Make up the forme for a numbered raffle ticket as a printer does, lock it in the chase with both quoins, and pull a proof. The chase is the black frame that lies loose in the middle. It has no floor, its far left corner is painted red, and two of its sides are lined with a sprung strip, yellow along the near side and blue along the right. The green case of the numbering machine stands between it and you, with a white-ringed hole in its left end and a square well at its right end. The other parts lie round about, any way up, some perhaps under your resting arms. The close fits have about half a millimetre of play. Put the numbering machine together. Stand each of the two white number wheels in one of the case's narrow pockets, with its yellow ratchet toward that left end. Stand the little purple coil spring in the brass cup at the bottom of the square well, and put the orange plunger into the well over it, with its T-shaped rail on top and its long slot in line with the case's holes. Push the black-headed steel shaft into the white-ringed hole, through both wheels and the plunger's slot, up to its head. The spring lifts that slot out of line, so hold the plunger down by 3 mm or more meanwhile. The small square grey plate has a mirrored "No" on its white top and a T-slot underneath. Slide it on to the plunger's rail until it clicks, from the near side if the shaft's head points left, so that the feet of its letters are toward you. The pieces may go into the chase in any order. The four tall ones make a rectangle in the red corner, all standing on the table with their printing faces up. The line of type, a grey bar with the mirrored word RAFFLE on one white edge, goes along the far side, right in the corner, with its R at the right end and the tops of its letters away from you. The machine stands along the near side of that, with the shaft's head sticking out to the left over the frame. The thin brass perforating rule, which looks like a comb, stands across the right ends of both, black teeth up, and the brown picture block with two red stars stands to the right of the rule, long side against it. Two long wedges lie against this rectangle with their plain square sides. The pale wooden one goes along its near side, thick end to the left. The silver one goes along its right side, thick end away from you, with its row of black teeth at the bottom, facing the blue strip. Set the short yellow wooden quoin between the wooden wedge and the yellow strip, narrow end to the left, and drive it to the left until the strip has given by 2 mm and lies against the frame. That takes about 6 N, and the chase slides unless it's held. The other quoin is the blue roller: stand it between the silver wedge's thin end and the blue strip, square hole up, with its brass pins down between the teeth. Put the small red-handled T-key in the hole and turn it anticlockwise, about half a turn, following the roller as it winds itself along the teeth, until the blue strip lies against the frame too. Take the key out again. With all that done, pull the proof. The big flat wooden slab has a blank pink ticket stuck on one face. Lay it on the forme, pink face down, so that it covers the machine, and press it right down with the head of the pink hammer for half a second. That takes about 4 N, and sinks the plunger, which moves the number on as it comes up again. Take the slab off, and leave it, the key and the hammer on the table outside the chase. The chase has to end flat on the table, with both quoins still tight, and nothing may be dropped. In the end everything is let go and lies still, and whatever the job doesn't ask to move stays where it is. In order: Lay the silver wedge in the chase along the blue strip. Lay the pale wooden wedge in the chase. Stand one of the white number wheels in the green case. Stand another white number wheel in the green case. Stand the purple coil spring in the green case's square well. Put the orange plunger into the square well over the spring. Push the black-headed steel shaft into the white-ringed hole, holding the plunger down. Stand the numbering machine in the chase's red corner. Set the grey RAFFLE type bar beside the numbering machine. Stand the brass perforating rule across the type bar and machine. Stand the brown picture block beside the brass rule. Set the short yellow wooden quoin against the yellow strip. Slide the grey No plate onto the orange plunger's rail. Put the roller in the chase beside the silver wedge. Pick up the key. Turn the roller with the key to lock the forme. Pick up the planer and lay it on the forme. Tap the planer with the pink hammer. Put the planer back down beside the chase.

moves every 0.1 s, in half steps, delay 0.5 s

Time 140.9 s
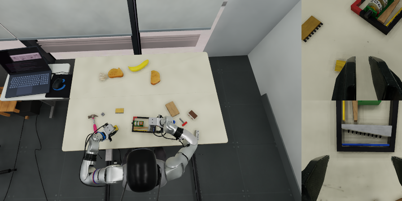C570 R511759299466594499507503600081e556713269 L443757294554570547564502423017e417719229

R587496488498506468500
R585496488498506468500
R587496488498504468500
R587496488500506468500
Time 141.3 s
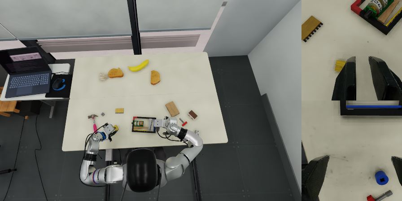C570 R525759296484599498507504600081e561708267 L443757294554570547564502423017e417719229

R587496488500504468500
R591496486500506466500e513466485
R589494488498506468500e511468485
R592498480496506468500
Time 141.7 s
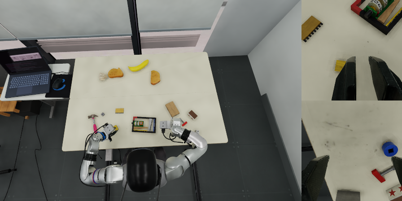C570 R539759293502600496510504599081e564703264 L443757294554570547564502423017e417719229

R592500476494506468500
R593496485498506466500
R585498486500506468500
R573498487500506474500
